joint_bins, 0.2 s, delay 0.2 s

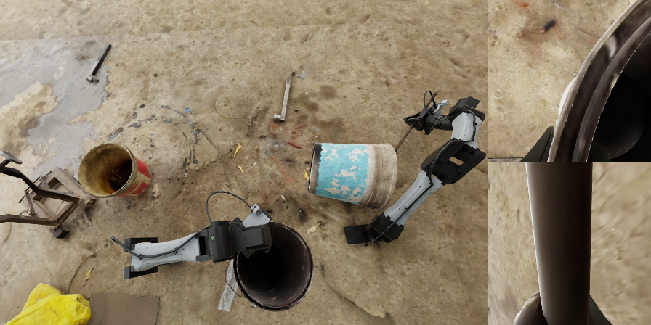R joints -44 146 128 -60 -43 10, 461 -726 65, 58 38 -72, -52 -51 -69, 12. L joints -87 112 124 -87 -7 -38, 40 34 245, 14 -26 -96, -75 -65 6, 17. Camera 1 -3 1005, 35 4 -93, -10 -99 -8

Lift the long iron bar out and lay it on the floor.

128 130 132 130 132 129 0 127 120 113 135 128 125 0
